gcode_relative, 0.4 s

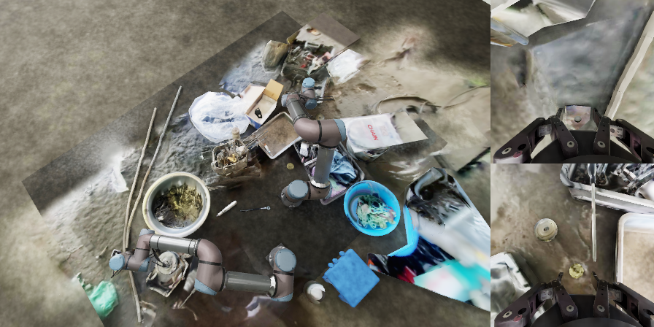R 46 -866 61, -6 4 -100, 54 84 0, 62. L 904 391 11, 14 -10 -98, 55 83 0, 67. Camera 227 220 1683, 8 -33 -94, -97 -23 0

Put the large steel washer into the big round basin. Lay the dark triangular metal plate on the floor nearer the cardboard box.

T1 G91 G1 X-1.6 Y1.0 Z-23.4 A0.0 B0.0 C0.0 S62.6
T2 G91 G1 X-0.1 Y0.0 Z-1.0 A0.0 B0.0 C0.0 S67.0
